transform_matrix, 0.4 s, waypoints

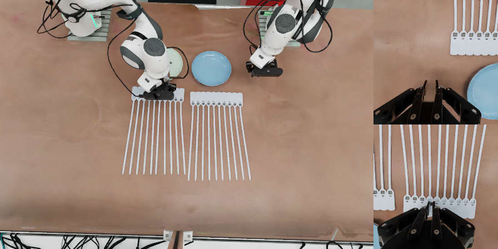R 389 -88 37, 2 0 -100, 2 -100 0, 11. L 269 359 41, -1 0 -100, -1 -100 0, 27. Camera 860 20 1022, -31 1 -95, -2 100 1
right matrix: 1.000 0.017 0.019 0.389 0.017 -1.000 -0.003 -0.088 0.019 0.003 -1.000 0.037; gripper: 0.011
left matrix: 1.000 -0.010 -0.008 0.269 -0.010 -1.000 0.003 0.359 -0.008 -0.003 -1.000 0.041; gripper: 0.027

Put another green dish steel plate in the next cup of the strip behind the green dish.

right matrix: 1.000 -0.024 -0.017 0.394 -0.024 -1.000 0.005 -0.079 -0.018 -0.005 -1.000 0.026
left matrix: 1.000 -0.010 -0.009 0.269 -0.010 -1.000 0.004 0.359 -0.009 -0.004 -1.000 0.041
